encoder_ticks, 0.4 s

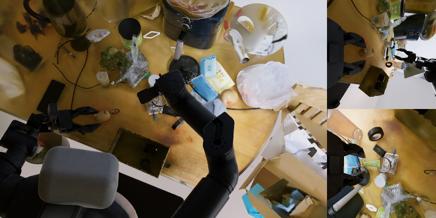R joints -85 -18 113 -75 6 17 56, 550 -70 80, 23 -2 -97, 68 72 14, 51. L joints 22 20 8 -91 7 -5 -59, 332 189 26, 50 -78 -37, -81 -58 14, 49. Camera 131 -184 1410, 24 9 -97, 37 -93 0
1086,1842,3333,1191,2111,2244,2684,51,2299,2277,2137,1018,2132,1994,1377,49

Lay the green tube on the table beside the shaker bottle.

1101,1857,3338,1226,2113,2229,2671,50,2321,2286,2154,985,2146,2011,1372,50
